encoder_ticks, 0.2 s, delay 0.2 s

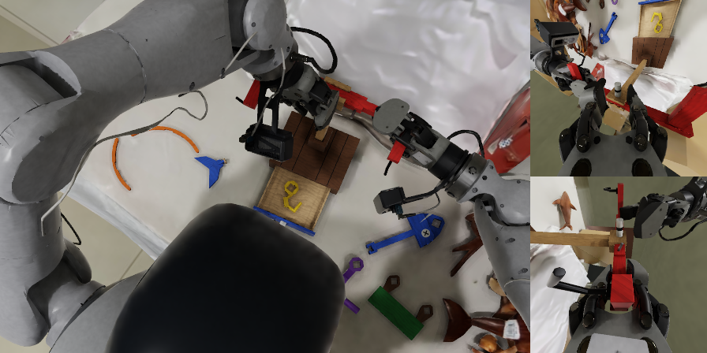R joints 19 -51 -36 -81 -80 30 -47, 484 -12 308, 8 100 1, -6 0 100, 24. L joints 107 86 -102 -97 64 2 52, 428 73 327, 7 -49 -87, -10 86 -49, 33. Camera 122 -30 1221, 19 12 -97, 54 -84 0
2262,1466,1635,1122,1136,2385,1515,24,3261,3026,889,940,2772,2066,2637,33

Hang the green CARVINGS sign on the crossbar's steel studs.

2262,1499,1631,1124,1137,2390,1480,44,3234,3010,901,946,2780,2060,2669,34
